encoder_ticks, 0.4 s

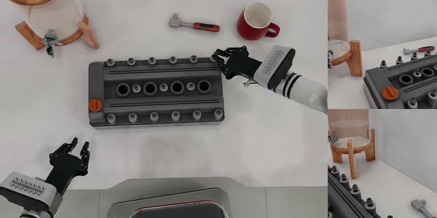R joints 15 107 -85 -62 -90 -53 95, 457 -161 120, 59 63 -50, 74 -67 3, 12. L joints 43 -87 123 123 127 11 -146, 254 201 162, 75 -35 -56, -42 -91 -1, 22. Camera 160 12 972, 20 -2 -98, -10 -99 0
2218,3271,1076,1342,1022,1450,3128,12,2532,1055,3449,3447,3495,2174,388,22

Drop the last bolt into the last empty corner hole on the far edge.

2213,3285,1089,1363,1043,1452,3105,0,2534,1072,3467,3437,3484,2137,395,23
